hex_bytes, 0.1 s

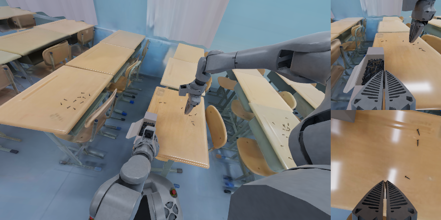R 237 570 543, 0 100 0, -1 0 100, 5. L 23 558 344, 14 60 79, 98 0 -18, 2. Base. Head -18 48. Camera 613, 12 72 69, 99 -17 0

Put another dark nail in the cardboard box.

7F87F37F87FD7EB7D3FFF800800800800800800FFF800800800800800
